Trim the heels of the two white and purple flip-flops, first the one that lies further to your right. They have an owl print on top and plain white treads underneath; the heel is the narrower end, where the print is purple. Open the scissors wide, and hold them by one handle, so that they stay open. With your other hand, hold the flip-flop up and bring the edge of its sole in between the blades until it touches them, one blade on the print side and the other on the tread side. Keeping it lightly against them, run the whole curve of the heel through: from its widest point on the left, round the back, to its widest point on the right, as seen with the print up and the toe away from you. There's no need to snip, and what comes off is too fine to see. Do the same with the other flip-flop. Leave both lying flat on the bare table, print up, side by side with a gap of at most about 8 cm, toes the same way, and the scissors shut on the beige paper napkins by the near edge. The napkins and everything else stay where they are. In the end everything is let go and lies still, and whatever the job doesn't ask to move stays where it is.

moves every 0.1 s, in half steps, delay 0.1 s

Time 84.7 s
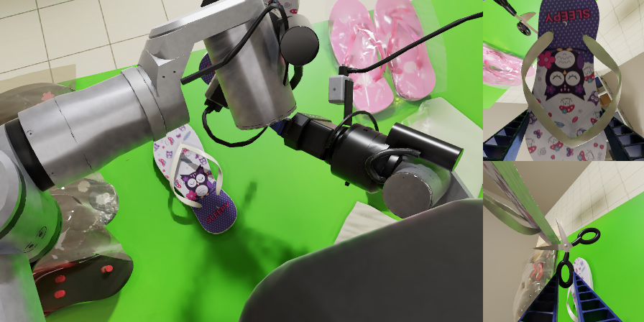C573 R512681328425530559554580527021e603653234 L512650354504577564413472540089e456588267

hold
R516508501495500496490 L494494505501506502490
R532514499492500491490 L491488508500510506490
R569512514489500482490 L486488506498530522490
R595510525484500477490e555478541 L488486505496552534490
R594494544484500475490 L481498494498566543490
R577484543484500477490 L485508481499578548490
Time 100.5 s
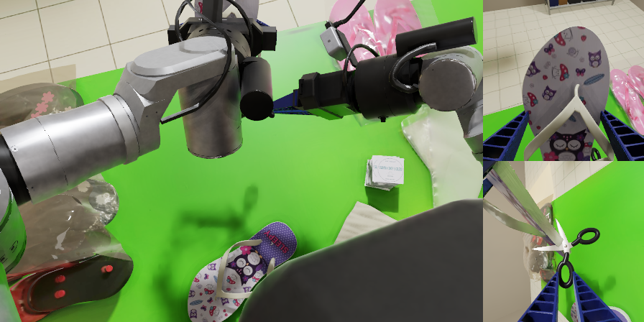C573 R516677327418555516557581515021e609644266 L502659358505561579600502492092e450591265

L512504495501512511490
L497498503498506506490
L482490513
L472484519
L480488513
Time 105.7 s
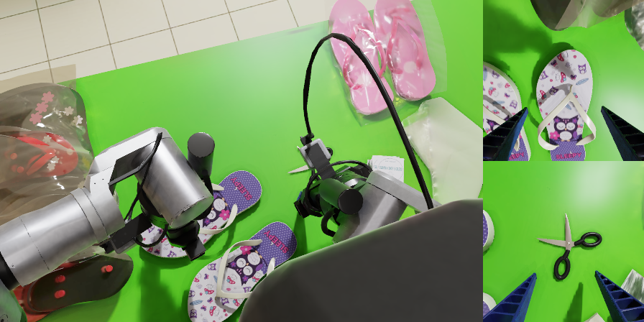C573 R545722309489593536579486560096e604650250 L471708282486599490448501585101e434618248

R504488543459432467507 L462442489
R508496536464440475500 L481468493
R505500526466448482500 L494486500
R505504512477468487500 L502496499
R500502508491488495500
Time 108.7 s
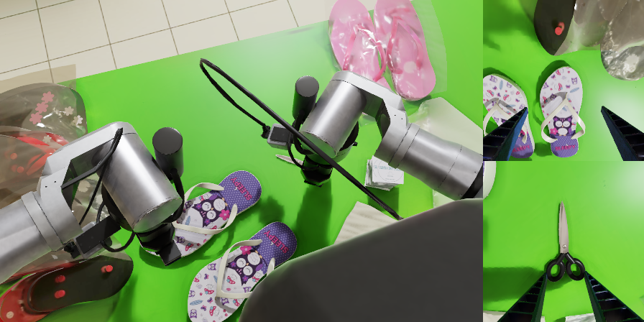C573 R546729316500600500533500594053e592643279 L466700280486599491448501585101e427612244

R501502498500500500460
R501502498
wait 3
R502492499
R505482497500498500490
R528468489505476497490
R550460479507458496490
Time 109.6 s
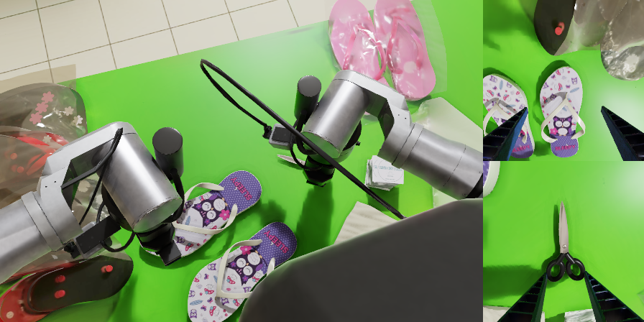C573 R548725315500600502526498597053e598641277 L466700280486599491448501585101e427612244

R569470447506436493490
R578478425506420493490
R571490398501420498490
R558492386494426498490
R544502390492438500490
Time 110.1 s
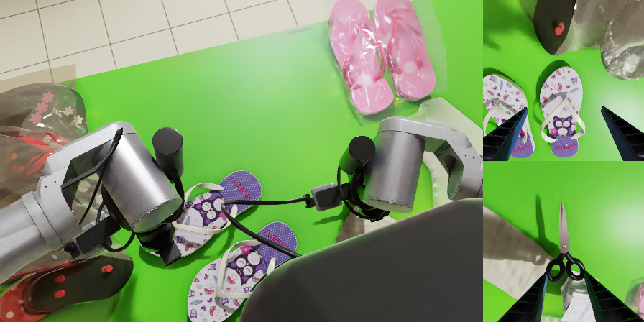C573 R567720294501600505460496592053e620633271 L466700280486599491448501585101e427612244

R533510399489450501490
R522522431492468500490
R511530462496484501490
R504526485499494502490
R502518494
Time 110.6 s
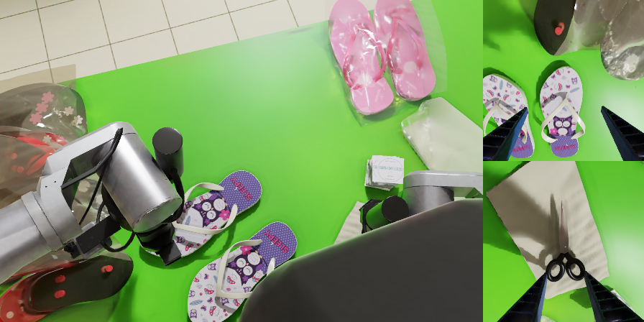C573 R572726279499600500438500578053e628629265 L466700280486599491448501585101e427612244

R500508500500500500514
R499502502501500498512
R498500501500500500509
hold
hold
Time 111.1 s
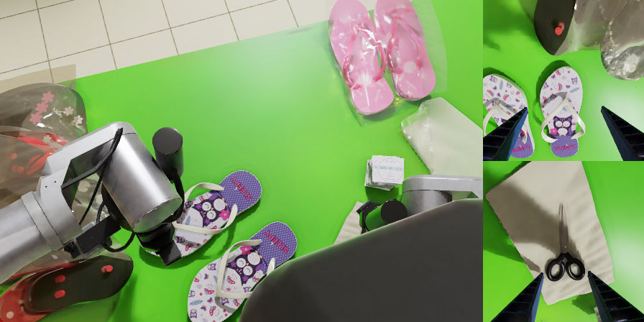C573 R571727279499600499438500578064e628629265 L466700280486599491448501585101e427612244

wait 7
R502494501
R502486501
R507462512
R512442522
R522418546
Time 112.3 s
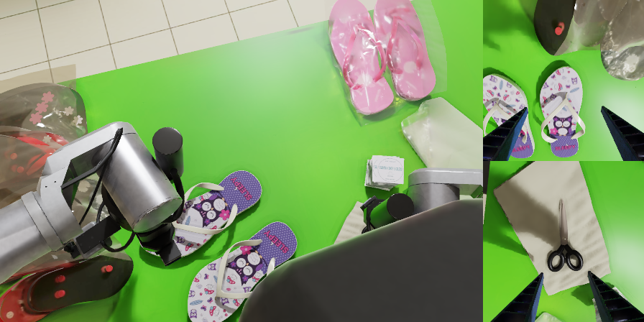C573 R573720281499600499438500578064e630623267 L466700280486599491448501585101e427612244

R530404554
R528414556
R520432545
R509460526
R502484513e501474513
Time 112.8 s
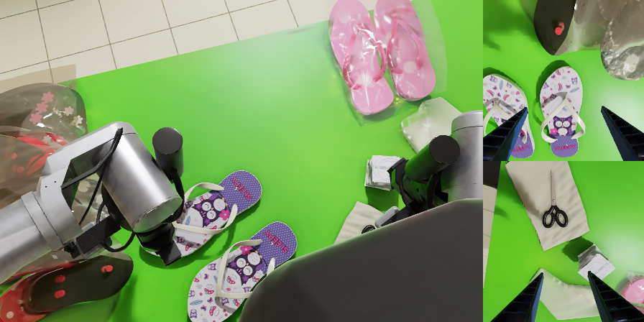C573 R580701293500600500438500578064e636608272 L466700280486599491448501585101e427612244

R498496499e497486510
hold
hold
hold
hold
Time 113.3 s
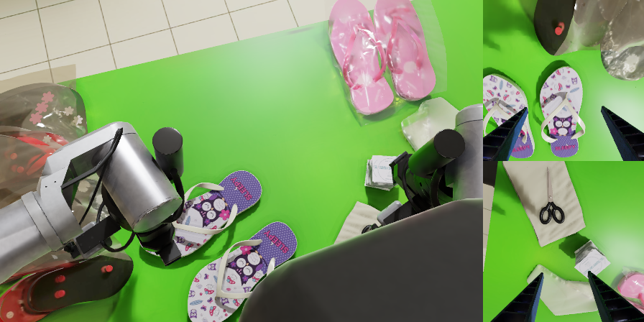C573 R580700293499600500438500578064e636605273 L466700280486599491448501585101e427612244

hold
hold
hold
hold
hold
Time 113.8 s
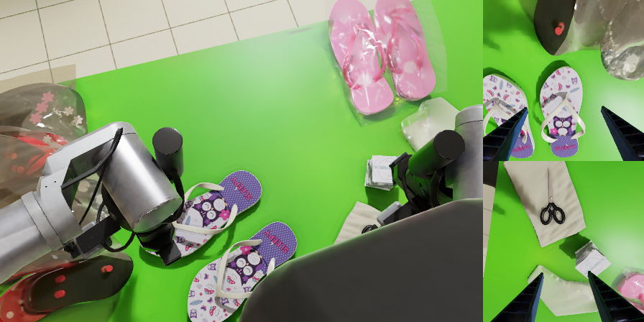C573 R580700293499600500438500578064e636605273 L466700280486599491448501585101e427612244

hold
hold
hold
hold
hold
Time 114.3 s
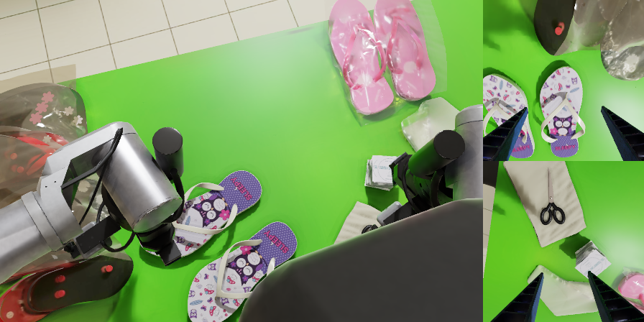C573 R580700293499600500438500578064e636605273 L466700280486599491448501585101e427612244

done
